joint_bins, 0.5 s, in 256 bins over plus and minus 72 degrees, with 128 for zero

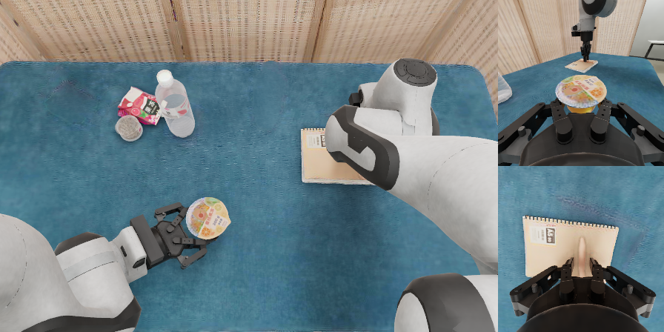R joints 4 37 -2 -105 1 140 -57, 644 -236 38, -1 -1 -100, 22 -98 1, 35. L joints 2 16 1 -158 -123 114 130, 422 110 71, 58 -74 -35, -79 -62 0, 61. Camera 256 -5 858, 37 4 -93, 12 -99 0

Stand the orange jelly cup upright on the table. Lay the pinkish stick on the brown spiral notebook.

128 128 128 128 128 128 128 108 128 128 128 128 128 128 128 64
